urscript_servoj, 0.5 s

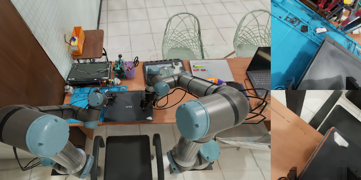R joints 106 -81 121 -111 -81 -22, 314 -128 66, -35 7 -94, -54 80 26, 88. L joints -108 -95 -145 -4 93 -230, 378 151 66, 43 -9 -90, 47 -83 31, 88. Camera -165 -41 1070, 53 0 -85, -3 -100 -2
servoj([1.8452, -1.4203, 2.1153, -1.9437, -1.4056, -0.3837]) # right
rq_move(0) # right
servoj([-1.8882, -1.6553, -2.5384, -0.0658, 1.6262, -4.0188]) # left
rq_move(0) # left

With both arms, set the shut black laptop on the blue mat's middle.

servoj([1.9236, -1.3488, 2.0247, -1.9338, -1.3916, -0.3626]) # right
servoj([-1.7875, -1.5914, -2.5994, -0.0602, 1.5919, -3.9793]) # left
